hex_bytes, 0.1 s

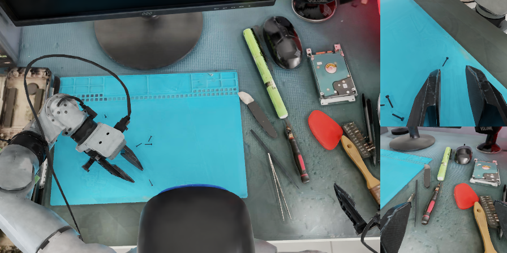R 283 741 174, -43 27 86, 90 3 43, 82. L -104 821 201, 70 48 -52, -57 -4 -82, 22. Camera 851, 0 94 33, 100 0 0

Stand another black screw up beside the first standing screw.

8008008008008008000008048017FD800800800BAA
